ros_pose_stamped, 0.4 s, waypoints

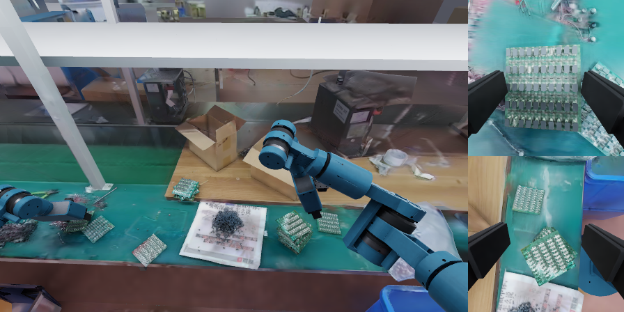R 485 -243 195, 0 -44 -90, -100 0 0, 72. L 555 583 33, 41 -1 -91, 4 -100 3, 72. Base. Camera 61 0 746, 77 0 -64, -1 -100 0
right_pose: {position: {x: 0.4846, y: -0.2432, z: 0.1955}, orientation: {x: 0.691, y: -0.688, z: 0.159, w: 0.157}}
right_gripper: {position: 0.0720}
left_pose: {position: {x: 0.5545, y: 0.5833, z: 0.0330}, orientation: {x: 0.978, y: 0.022, z: 0.207, w: 0.009}}
left_gripper: {position: 0.0719}
base: {forward: 0.0000, left: 0.0000, turn_left: 0.000}

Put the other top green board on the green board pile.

right_pose: {position: {x: 0.4847, y: -0.2433, z: 0.1954}, orientation: {x: 0.691, y: -0.688, z: 0.159, w: 0.157}}
left_pose: {position: {x: 0.5544, y: 0.5912, z: 0.0322}, orientation: {x: 0.978, y: 0.023, z: 0.206, w: 0.018}}
left_gripper: {position: 0.0720}
